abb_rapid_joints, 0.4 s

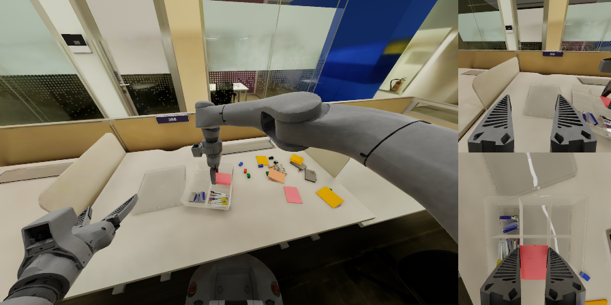R joints 41 13 -107 -49 39 -64 60, 522 101 95, 0 0 -100, 99 -10 0, 72. L joints 146 4 -26 -168 -34 5 18, 285 411 234, 86 32 -39, 35 -94 0, 119. Base. Camera 56 27 631, 78 0 -62, 0 -100 0
T_ROB_R: MoveAbsJ [40.6,13.4,-106.9,-49.4,39.2,-64.4,59.9], vmax, fine, tool0;
T_ROB_R: g_MoveTo 71.8;
T_ROB_L: MoveAbsJ [145.6,3.9,-26.4,-167.6,-34.4,5.2,18.2], vmax, fine, tool0;
T_ROB_L: g_MoveTo 119.3;
Set_base [0.0,0.0,0.0];

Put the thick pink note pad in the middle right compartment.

T_ROB_R: MoveAbsJ [37.6,-1.6,-98.5,-68.1,43.6,-65.1,46.6], vmax, fine, tool0;
T_ROB_R: g_MoveTo 61.4;
T_ROB_L: g_MoveTo 119.1;
Set_base [0.0,0.1,0.1];
